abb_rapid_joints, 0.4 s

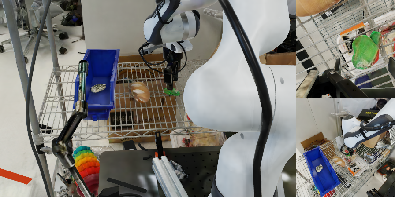R joints -3 52 11 -86 -16 136 126, 697 70 51, -1 -3 -100, 93 -35 0, 73. Camera -456 200 713, 85 -3 -53, -3 -100 0
MoveAbsJ [-2.9,52.1,10.7,-86.3,-16.1,136.0,126.1], vmax, fine, tool0;
g_MoveTo 72.5;

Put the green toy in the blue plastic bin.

MoveAbsJ [-11.3,55.1,20.4,-84.2,-25.1,134.5,131.5], vmax, fine, tool0;
